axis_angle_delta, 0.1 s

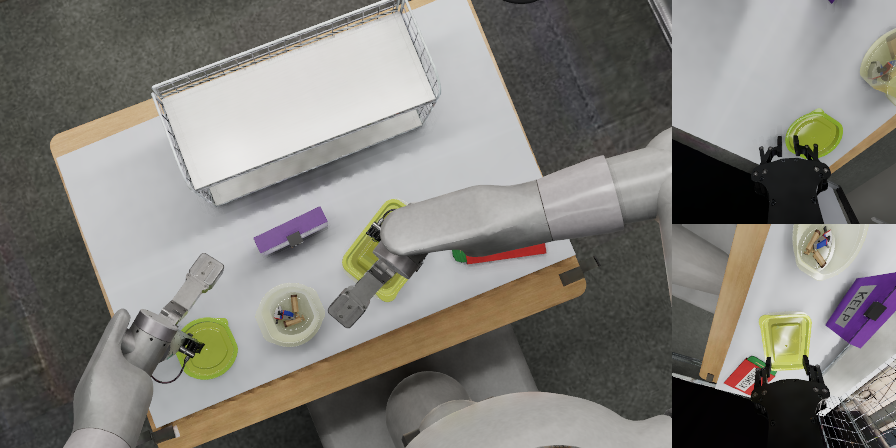R 304 -22 114, 0 1 -100, 87 50 0, 58. L 310 359 22, 1 0 -100, -79 -61 0, 21. Camera 285 88 1378, 7 -3 -100, -38 -92 0

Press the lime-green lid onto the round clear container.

right position: 0.0 0.0 0.0; gripper: 5.8
left position: -0.1 0.0 -0.8; rotation: 0.00 0.31 -0.95 0.2; gripper: 1.7
